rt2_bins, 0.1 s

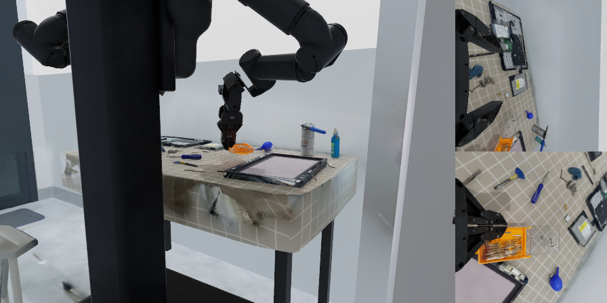R 226 -61 73, 31 31 -90, 73 -68 1, 4. L 266 335 257, 80 -20 -57, -24 -97 0, 108. Camera -715 -698 253, 81 55 -18, 56 -83 0

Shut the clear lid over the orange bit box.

0 121 116 128 128 128 116 255 128 128 128 128 128 128 0
